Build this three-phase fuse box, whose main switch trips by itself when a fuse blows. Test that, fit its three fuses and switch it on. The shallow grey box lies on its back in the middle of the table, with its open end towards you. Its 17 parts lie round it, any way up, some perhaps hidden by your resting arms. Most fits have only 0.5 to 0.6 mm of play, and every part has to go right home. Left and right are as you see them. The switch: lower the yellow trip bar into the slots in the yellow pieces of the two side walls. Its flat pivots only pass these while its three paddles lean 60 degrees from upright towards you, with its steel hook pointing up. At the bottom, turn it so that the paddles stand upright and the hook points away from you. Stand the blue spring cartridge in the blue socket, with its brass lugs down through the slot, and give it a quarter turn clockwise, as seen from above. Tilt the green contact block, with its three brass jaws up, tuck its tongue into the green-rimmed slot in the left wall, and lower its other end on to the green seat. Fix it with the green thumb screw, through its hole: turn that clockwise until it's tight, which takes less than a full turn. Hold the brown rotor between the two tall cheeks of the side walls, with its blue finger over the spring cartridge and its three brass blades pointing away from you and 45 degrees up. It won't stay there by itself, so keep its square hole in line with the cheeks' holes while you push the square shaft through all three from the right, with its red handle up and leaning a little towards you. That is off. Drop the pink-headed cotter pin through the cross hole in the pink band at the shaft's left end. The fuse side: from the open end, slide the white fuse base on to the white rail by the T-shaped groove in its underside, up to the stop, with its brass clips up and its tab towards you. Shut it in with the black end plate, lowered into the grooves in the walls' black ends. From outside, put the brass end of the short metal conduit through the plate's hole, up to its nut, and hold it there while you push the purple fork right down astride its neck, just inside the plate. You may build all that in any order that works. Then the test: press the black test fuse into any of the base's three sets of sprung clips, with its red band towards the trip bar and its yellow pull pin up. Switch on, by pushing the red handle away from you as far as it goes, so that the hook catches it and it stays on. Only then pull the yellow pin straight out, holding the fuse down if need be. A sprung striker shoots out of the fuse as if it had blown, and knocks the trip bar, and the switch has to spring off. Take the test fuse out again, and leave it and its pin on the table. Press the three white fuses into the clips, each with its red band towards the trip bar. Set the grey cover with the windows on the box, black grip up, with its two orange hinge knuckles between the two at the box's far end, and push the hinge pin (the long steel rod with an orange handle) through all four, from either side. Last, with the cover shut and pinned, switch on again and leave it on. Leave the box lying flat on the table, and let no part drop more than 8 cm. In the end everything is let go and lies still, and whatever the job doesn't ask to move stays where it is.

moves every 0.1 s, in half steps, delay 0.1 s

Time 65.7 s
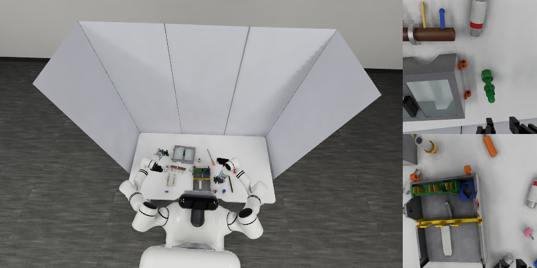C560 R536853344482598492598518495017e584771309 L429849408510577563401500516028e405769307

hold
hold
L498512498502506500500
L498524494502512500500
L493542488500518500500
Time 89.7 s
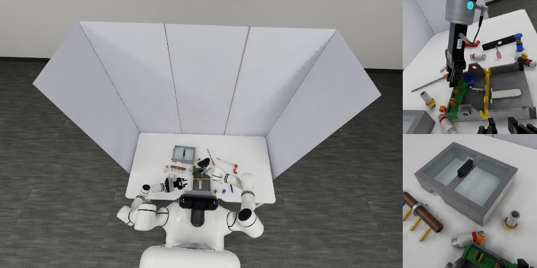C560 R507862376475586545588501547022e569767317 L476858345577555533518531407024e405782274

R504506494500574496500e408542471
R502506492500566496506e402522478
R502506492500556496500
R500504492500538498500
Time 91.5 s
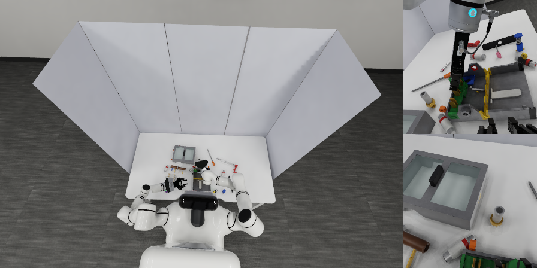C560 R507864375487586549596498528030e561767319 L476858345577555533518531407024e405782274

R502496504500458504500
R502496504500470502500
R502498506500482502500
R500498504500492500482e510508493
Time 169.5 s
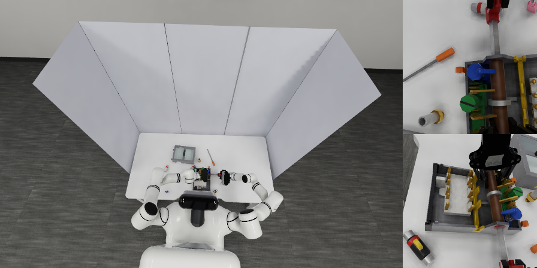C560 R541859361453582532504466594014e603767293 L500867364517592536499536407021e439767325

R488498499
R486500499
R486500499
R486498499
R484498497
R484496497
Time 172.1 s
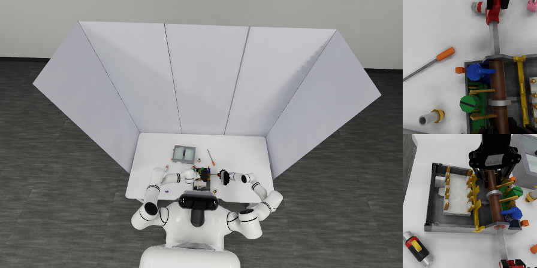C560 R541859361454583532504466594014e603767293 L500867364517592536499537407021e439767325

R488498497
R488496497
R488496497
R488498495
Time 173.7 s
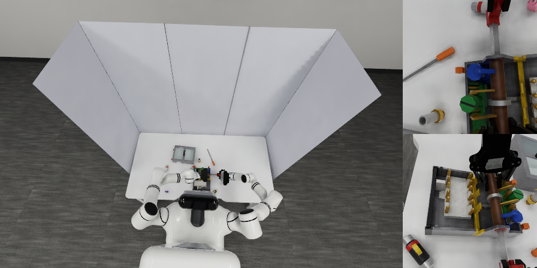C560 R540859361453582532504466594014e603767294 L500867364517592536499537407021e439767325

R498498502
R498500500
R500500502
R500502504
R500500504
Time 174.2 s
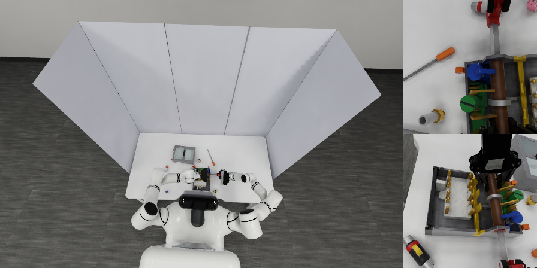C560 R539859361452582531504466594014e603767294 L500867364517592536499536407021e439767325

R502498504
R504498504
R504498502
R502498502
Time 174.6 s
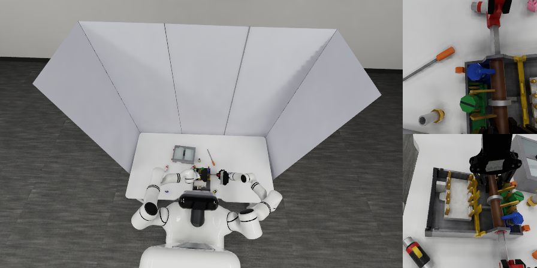C560 R539859361452582531504467594014e603767294 L500867364517592536499536407021e439767325

R502500504
R500500504
R498500504
R498500504
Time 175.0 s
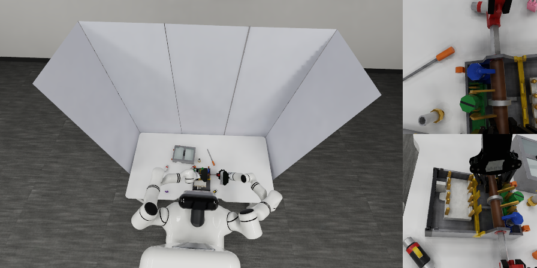C560 R539859361452582531504467594014e603767294 L500867364517592536499536407021e439767325

hold
hold
R502500504
R502500504
R502500504
R502500504
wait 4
R496500502
R488500503
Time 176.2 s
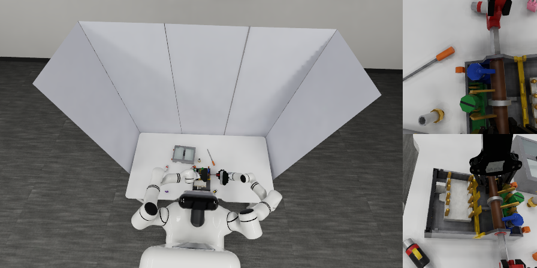C560 R538859361452582531504467594014e602767294 L500867364517592536499536407021e439767325

R482498501
R480498501
R478498501
R478498499
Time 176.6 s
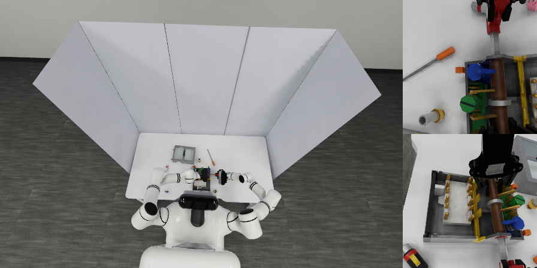C560 R536859361453582532504466594014e601768295 L500867364517592536499537407021e439767325

R480498499
R482498499
R484498499
R486498499
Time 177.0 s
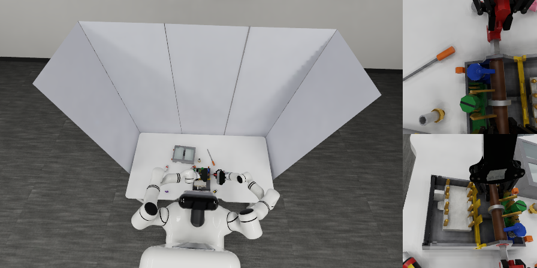C560 R533859362453582532504466594014e600768296 L500867364517592536499537407021e439767325

R490498499
R492498498
R494498498
R494498498
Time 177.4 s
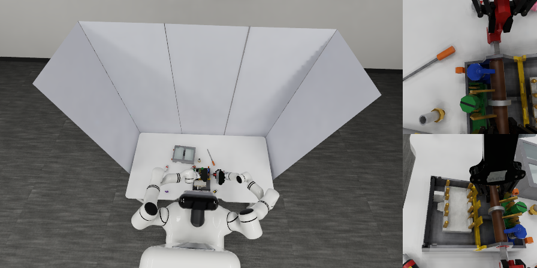C560 R532859362453582532504466594014e600769296 L500867364517592536499537407021e439767325

R494500498
hold
hold
hold
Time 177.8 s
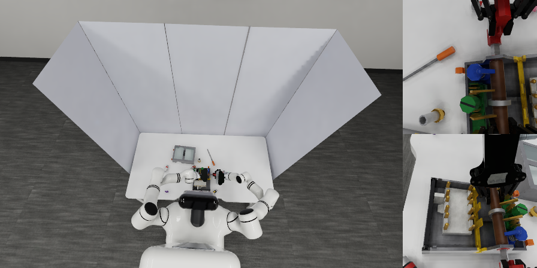C560 R531859362453582532504466594014e600769296 L500867364517592536499537407021e439767325

hold
L500500500502500498514
L500500500502500498507
hold
L494500504
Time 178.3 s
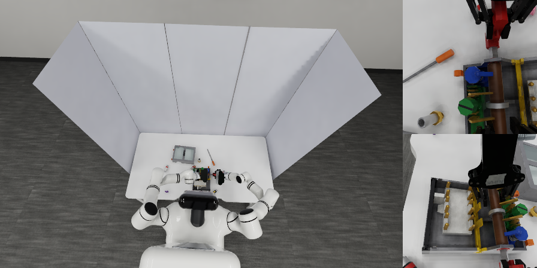C560 R531859362453582532504466594014e600769296 L501867364518592536499537407029e438767324

L494500504
L496500504
hold
L496490498
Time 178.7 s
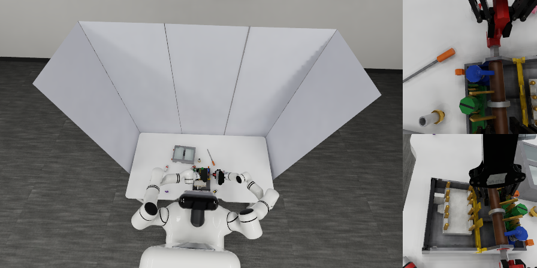C560 R531859362453582532504466594014e600769296 L500867364518591536499537407028e438767325

L496482494
L495472488
L495464486
L498470492
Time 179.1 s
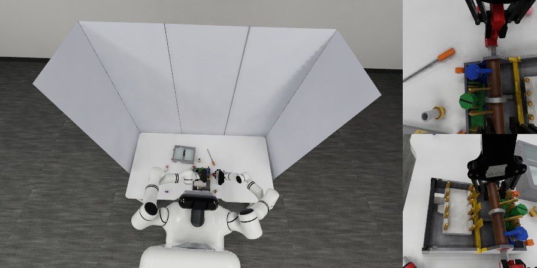C560 R531859362453582532504466594014e600769296 L499863362518591536499537407028e436766325

L498478496
R496500500 L502488498
R488500501 L504494500
R484500499 L504496500
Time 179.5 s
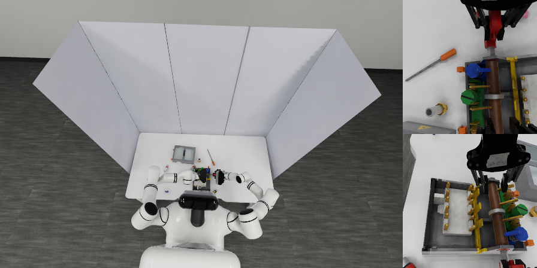C560 R531859362453582532504466594014e599769297 L498859361518591537499537407028e434764326

R480498499 L504498500
R482498499 L504498500
R484498499 L504498500
R486498499
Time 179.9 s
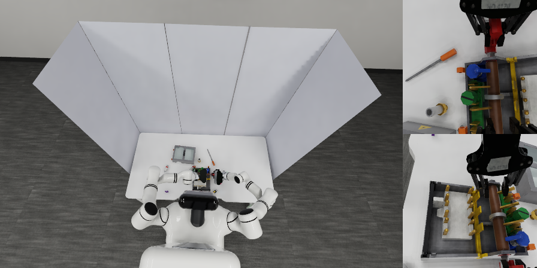C560 R528859362453582532504466594014e598769297 L498859361518591537499537407028e434764326

R486498499
R490498499
R494498498
R496498498
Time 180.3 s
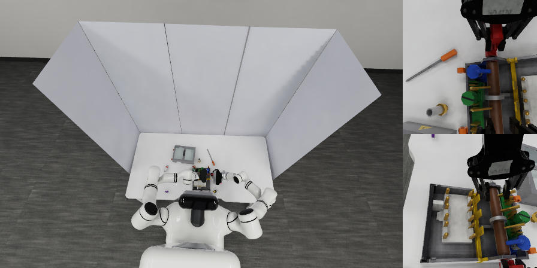C560 R527859362453582532504466594014e597770298 L498859361518591537499537407028e434764326

R496500498
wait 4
R496500498
R494500498
R496500500
hold
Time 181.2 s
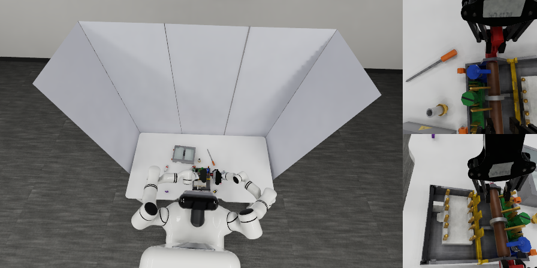C560 R526859362453582532504466594014e597770298 L498859361518591537499537407028e434764326

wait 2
R498500500500500500514
R498500500500500500507
hold
R512506499
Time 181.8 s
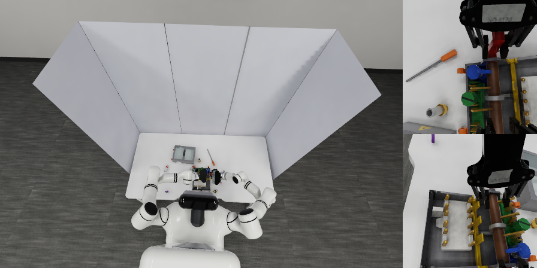C560 R524858362451581532504466594022e597770298 L498859361518591537499537407028e434764326

R512506499
R508504500
R512494497
R514484493
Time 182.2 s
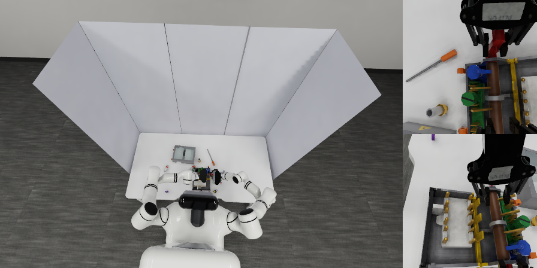C560 R525858362452582532504466594021e597770298 L498859361518591537499537407028e434764326

R519476491
R521470489
R519476491
R516484495
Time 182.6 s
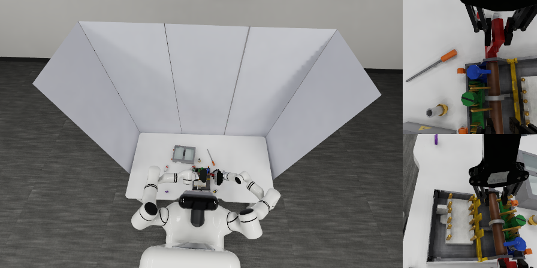C560 R528853359452582532504466594021e601767296 L498859361518591537499537407028e434764326

R510492497
R506498500
hold
hold
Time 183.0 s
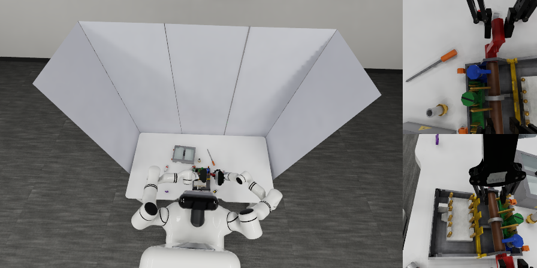C560 R530852359453582532504466594021e603766295 L498859361518591537499537407028e434765326

Le495522484
Le492546464
L494504498e495554454
L496502498e501556448
L496500500e507560442
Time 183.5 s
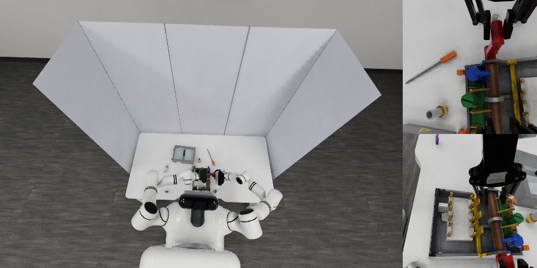C560 R530852359453582532504466594021e603766295 L499859361518591537498537407028e433772320

L492502500e512560433
L488504501e520560429
L486504501e520548441
L486504501
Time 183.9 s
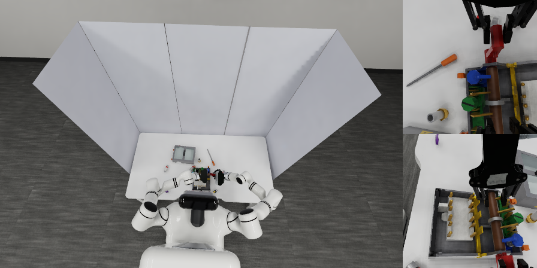C560 R530852359453582532504466594021e603766295 L500859361519591537499538407028e435780312

L486502503
L490502503
L492502500
L496500500
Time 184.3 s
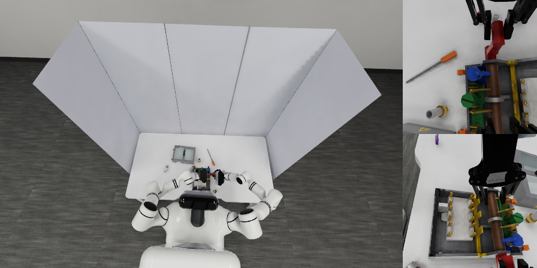C560 R530852359453582532504466594021e603766295 L499859361518591537499537407028e436782309

hold
hold
hold
hold
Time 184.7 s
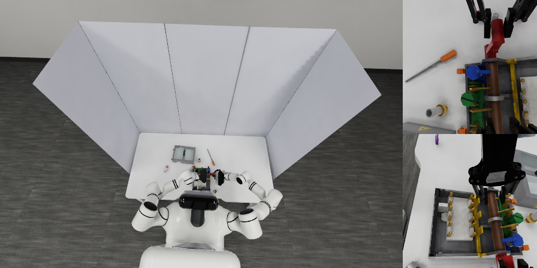C560 R530852359453582532504466594021e603766295 L498859361518591536499537407028e436783307

hold
R506488496 L496494492500502494500
R513474489 L489488483497502488500
R521466487504498494506 L476484463494504474500
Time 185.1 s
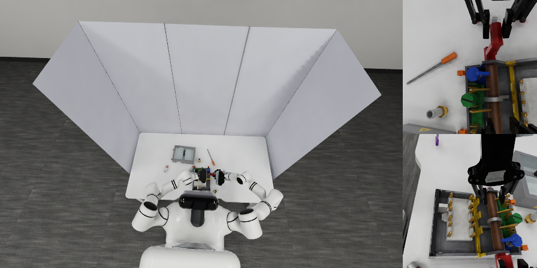C560 R530850358452582532504466594021e604765295 L498858360521591536499537407028e432783305

R527462484505496488506 L471478450494506464500e381490451
R522468493510486469500 L454490437489504459500e366476432
R516478499515480455500 L454498431487508453500
R512484499519468443491 L454504435487504455500
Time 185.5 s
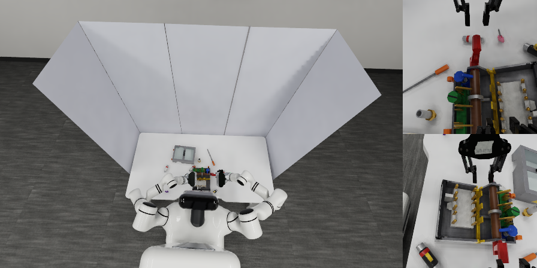C560 R536843356464587534494462592026e606761297 L493854349548583529502532405028e411780296

R515492491516462433491 L457502447488500461500
R519498491512462431494 L463500456486500467500
R521504489508462431500 L466496468486496471500
R519522489502466438500 L478494475487496477500
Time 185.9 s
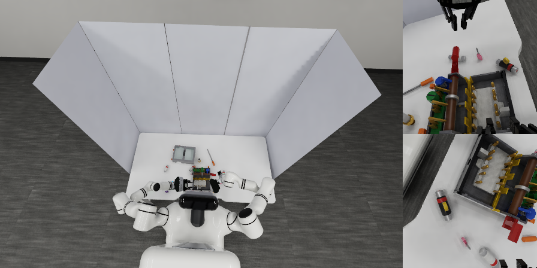C560 R542844353501593537453468582018e593759311 L486854338570568521504526403028e396771288

R513536489497470446500 L487498479489496485500
R509540489495478458500 L495498490496498492500
R503538490494482466500 L498502494
R502528492495486478500
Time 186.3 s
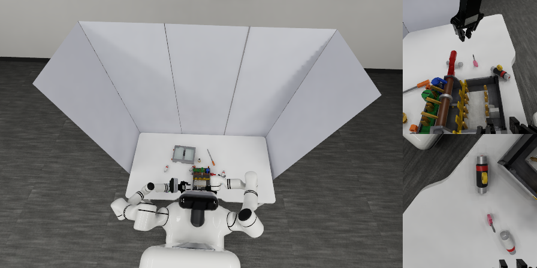C560 R548851351528589537431492572018e576762319 L484853334576563518507520402028e396773281

R498520494497492486500e471524490
R498510498500496492500e485520489
R496504494
R496500498
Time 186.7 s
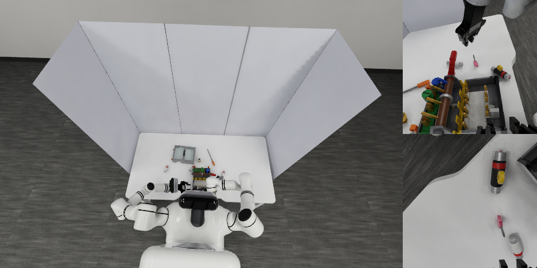C560 R548855350534586537427500568018e569766318 L484853334576563518507520402028e396773281

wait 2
R494512494
R491522490
R487542483
R483556483498502502500
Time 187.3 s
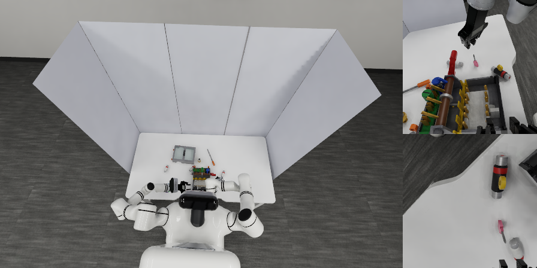C560 R547858349535586537427500568018e568768317 L483853334576563518507520402028e396773281

R489554491
R502548504e493528476
R510536507e499524478
R508528504
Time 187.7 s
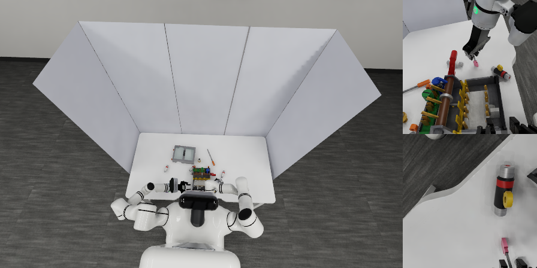C560 R547868349534587537427500569018e566773314 L483853334576563518507520402028e396773281

R502518504
R502514504
R500508500500500500482
R500502500500500500482
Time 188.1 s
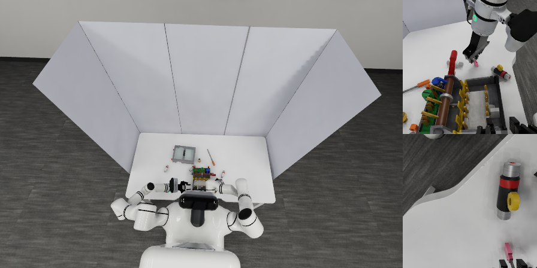C560 R548871350534587536428500569013e565774312 L483853334576563518507520402028e396773281

R500500498500500500493
R500500500
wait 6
R500486500 L506502496502502494500
R500470500 L509506489503502488500
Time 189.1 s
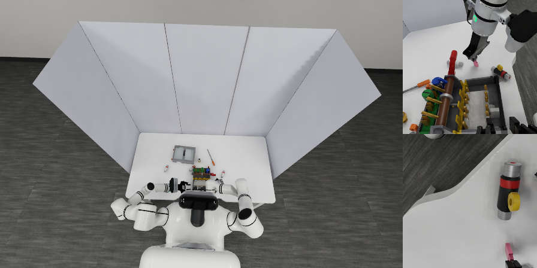C560 R548871350534587536428500569003e566774312 L484853334576562518507521402028e397774281

R502444502 L519512477501502476489
R504426504 L526516470502504468489
R496424500503502510498 L528514470502502466493
R488426497503504522498 L527510474502500468500
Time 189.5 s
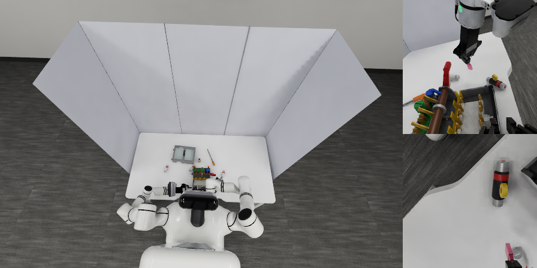C560 R546859349532588536428498569003e570770315 L487856330586547518507524403018e405782277

R479428487500506536498 L521506483501500478500
R475430481499510546498 L517502489499502484500
R471446478495512554498e607488447 L508500498500502492500
R466460474492514561498e608494425 L504498502
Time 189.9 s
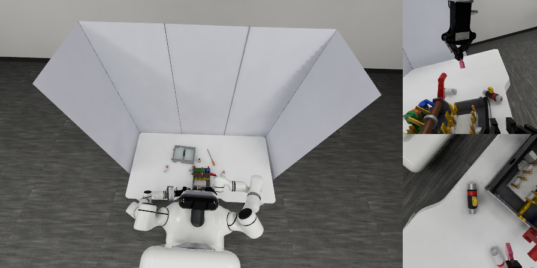C560 R538845346506594535435477572003e585765312 L490858326592534518509524403018e414787281

R466480466486516561498
R464492466482514561498
R462504466478514563498
R462514468476516562498
